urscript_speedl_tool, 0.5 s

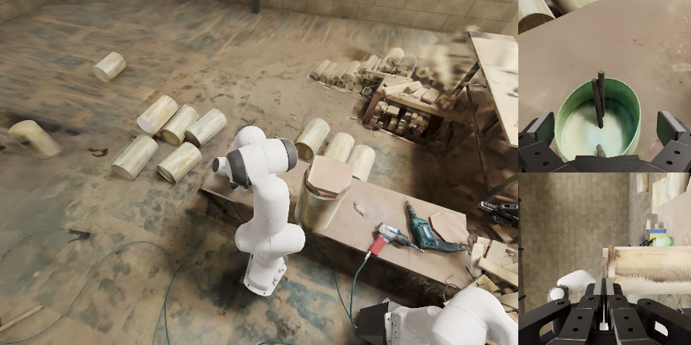R 840 787 391, -86 0 51, -1 100 -1, 1. L -6 1082 752, 63 70 33, 49 -2 -87, 85. Camera 1181, -1 82 58, 100 1 0

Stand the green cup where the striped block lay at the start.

speedl(in_tool([0.000, 0.001, 0.001, -0.01, -0.01, 0.01]), a=5) # right
rq_move(255) # right
speedl(in_tool([-0.004, 0.001, 0.007, 0.00, 0.00, 0.00]), a=5) # left
rq_move(1) # left
